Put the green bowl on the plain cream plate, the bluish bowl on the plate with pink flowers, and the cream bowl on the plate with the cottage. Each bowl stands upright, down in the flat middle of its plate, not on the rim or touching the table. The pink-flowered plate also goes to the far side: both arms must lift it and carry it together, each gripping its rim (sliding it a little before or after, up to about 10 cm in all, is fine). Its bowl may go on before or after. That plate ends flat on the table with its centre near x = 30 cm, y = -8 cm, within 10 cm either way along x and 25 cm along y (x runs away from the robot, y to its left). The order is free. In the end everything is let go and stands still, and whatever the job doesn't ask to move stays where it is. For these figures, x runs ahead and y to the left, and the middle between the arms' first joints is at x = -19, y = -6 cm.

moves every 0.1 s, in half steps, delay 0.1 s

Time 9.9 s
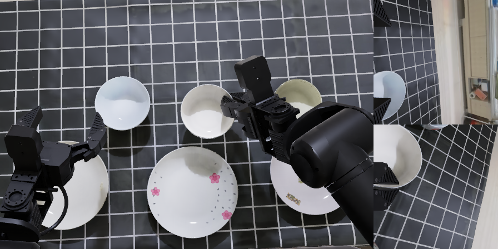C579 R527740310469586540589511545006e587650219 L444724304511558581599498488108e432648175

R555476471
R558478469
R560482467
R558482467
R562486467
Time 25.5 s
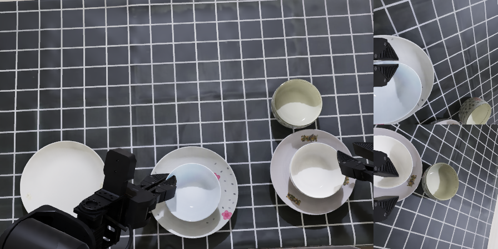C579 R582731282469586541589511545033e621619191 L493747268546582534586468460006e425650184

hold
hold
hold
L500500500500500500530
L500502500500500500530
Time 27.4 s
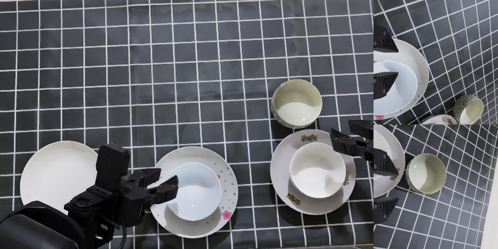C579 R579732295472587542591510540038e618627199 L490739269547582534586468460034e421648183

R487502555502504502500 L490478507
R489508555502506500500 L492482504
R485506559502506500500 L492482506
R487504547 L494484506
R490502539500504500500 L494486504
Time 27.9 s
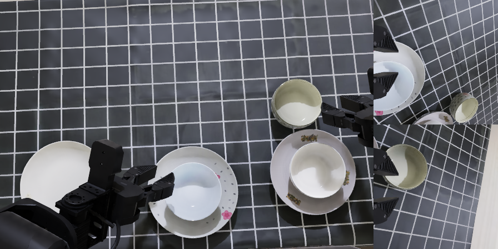C579 R576733309474586544593510535038e613634208 L489734270547582534586468460034e419647182

R495502522 L496490504
R493504516 L498496504
R495510514
R493508516500502500500
R495508516
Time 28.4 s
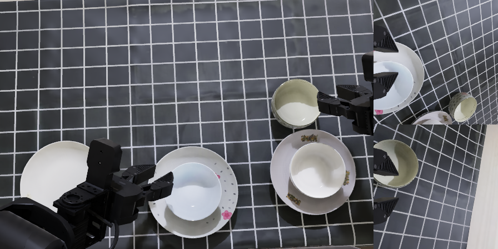C579 R575734313475586544594509534038e610637212 L488733270547582534586468460034e419647182

R495508514
R495508514502502500500
R495506514
R496504508
R498500504
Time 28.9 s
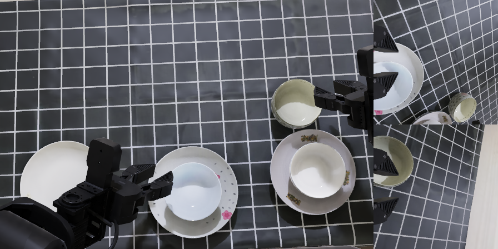C579 R575736316476586545594509533038e608639214 L488733271547582534586468460034e419647182

hold
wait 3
R494520500
R490538499
R490542495
R494532496
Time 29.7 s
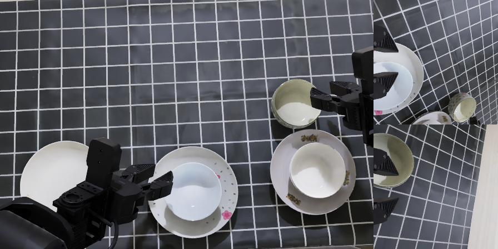C579 R573741316476586545594509533038e606640215 L488733271547582534586468460034e419647182

R498526500
R498522500
R498518500
R498516500
R498516500
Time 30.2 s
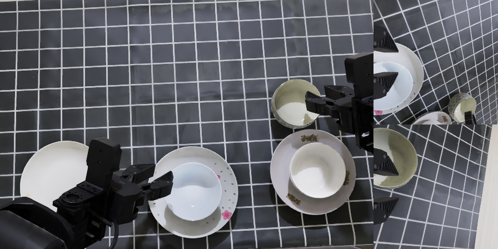C579 R573747316476586545594509533038e603642217 L488733271547582534586468460034e419647182

R498514500
R498514500
R500508500
hold
hold
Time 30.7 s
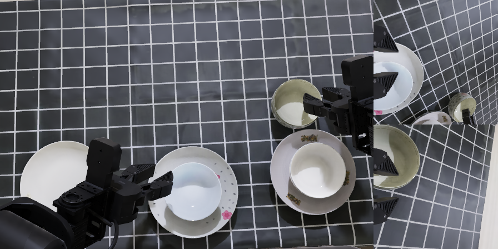C579 R572750316476586545594509533038e602643217 L488733271547582535586468460034e419647182

hold
R500498500500500500461
R500498500500500500461
R500498500500500500472
R502500500498500500491
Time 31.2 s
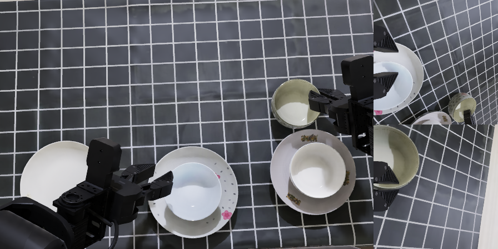C579 R572749316476586545594509533007e602643217 L488733271547582535586468460034e419647182

R502500500498500500493
R502500500500500500493
R500500500500500500493
hold
hold
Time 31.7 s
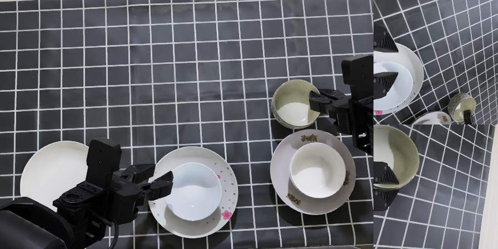C579 R572749316476586545594509533007e602643217 L488733271547582535586468460034e419647182

hold
R498490500 L501496512500502502505
R496480500 L501492524502502504505
R486470501 L502486534504504504500
R478466501502498500493 L504488532502504504500
R456464498502492502493 L502488540504504506500
R440462497502490502493 L504486544504504508500
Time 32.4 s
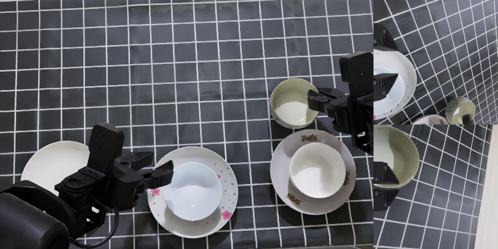C579 R569744315476586544594509534007e603642216 L488731277544583535586472458039e419649187

R448472495500492500493 L502490534504504506500
R442480493500492502493 L504488534504504504500
R432482496502490502493 L502490534502504506500
R424480498502490502493 L500492536502504506500
R424484496500490502493 L502492536502504506500
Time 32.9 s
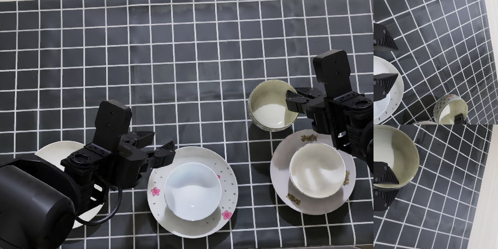C579 R555739313473586542591509541007e602643217 L488727287541584536586477454039e421652195

R422486496502488502493 L502492536502504506500
R424486496502488502493 L502490536504504506500
R424490496500488502493 L500492536504504506500
R422490498502490500493 L502494536502504506500
R424490498502490500493 L502494536502504506500
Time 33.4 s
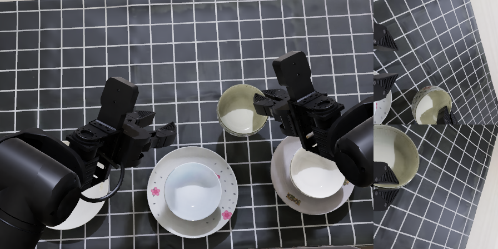C579 R538737311469587539587509549007e596646220 L488725296538585537585483451039e422654204

R421494492500488502493 L502494536502504506500
R424494496500488502493 L502494534502504506500
R430496496500490502493 L502494532504504506500
R454496498 L501498520
R464498500502496502493 L501504510
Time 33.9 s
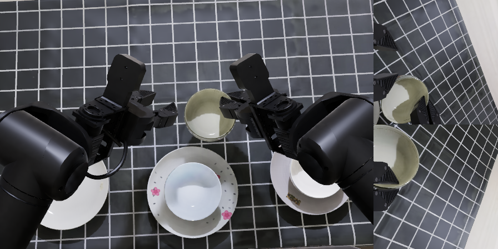C579 R521736310465586536582509556007e589649224 L489723305535585539585489448039e423654213

R464500498502496500493 L500506506
R460498498500494500493 L500504504500502502500
R466496498 L502502504
R476496501 L500504502
R478498499502498502493 L498506502
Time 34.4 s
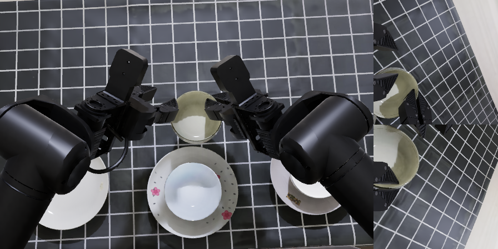C579 R514736309464587535580509559007e585650226 L489723307535585539584490447039e424654215

R480500499 L500504502
R480498501500496502493
R478496501 L500504500500500502500
R482496503 L500504500e491496511
R488498501 L500504500e491496511
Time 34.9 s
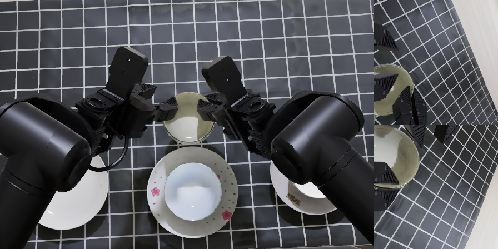C579 R510736309463586535579509561007e584650226 L489723307535585539584490447039e424654216

R494498500 L496502502
R496498502
R496498502
R496498502
R496496502
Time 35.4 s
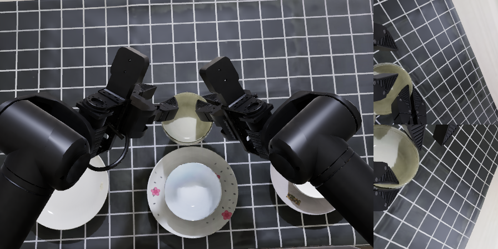C579 R509736308463586534579509561007e583650227 L489723308534586539584490447039e423654216

R496496500
R496498500
hold
hold
hold
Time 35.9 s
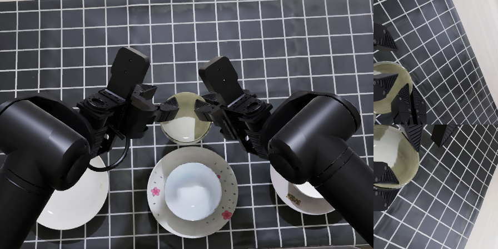C579 R509736309463586535579509561007e583650227 L489723307534586539584490447039e423654216

hold
L500522500
L500538500
L500542494
L502534496
L502528496
L502522498
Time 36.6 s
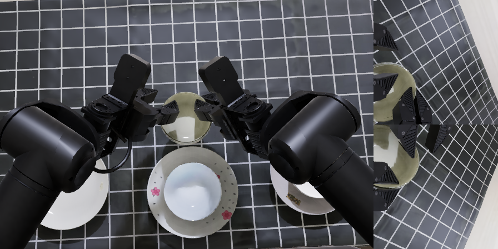C579 R509736309463586535579509561007e583650227 L489732307534586539584491447039e423654216

L504518498
L504514498
L504514498
L502514500
L504514500
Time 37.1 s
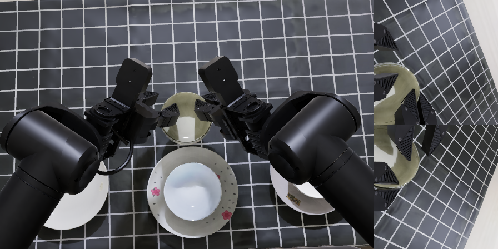C579 R509736309463586535579509561007e583650227 L489735307534586539584491447039e424654216

L504508500
hold
hold
hold
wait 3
L500498500500502500462
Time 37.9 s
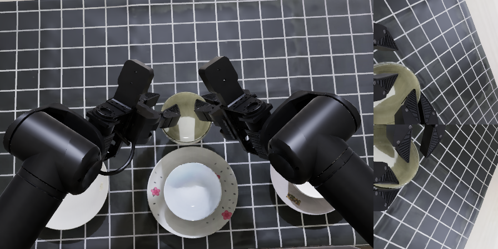C579 R509736309463586535579509561007e583650227 L490737307534586539584490447039e424654217

L500498500500502500462
L496500500500500502472
L490500503500498502491
R504500502 L494500500500500502493
R504500502 L494500500500500500493
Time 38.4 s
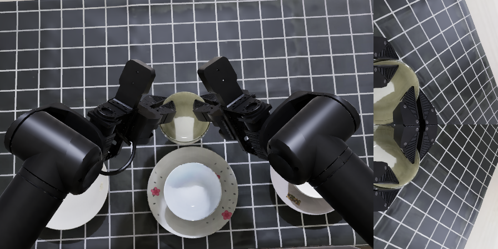C579 R508736308462586535579510561008e583651227 L490736307535586538584490447009e424654217

R504500502 L494500500500500500493
R504500502 L496500502
R504502502 L496502500
R506502502 L496502500
R504502502 L496502500
R504502502
R504502502
R504502502
R504502502
R504502502500500498527
R504502502500500498527
R506502504502500498522
